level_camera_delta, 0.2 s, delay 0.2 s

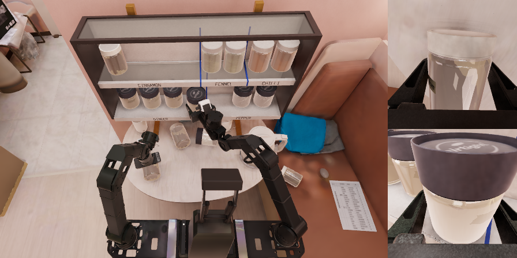R -10 800 692, -41 2 91, 91 -1 41, 84. L -235 983 474, -6 96 26, 95 -2 30, 79. Camera 1320, -2 82 57, 100 3 0

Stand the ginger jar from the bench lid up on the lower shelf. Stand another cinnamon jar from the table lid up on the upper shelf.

R495501527500500501459 L500472502501500500460
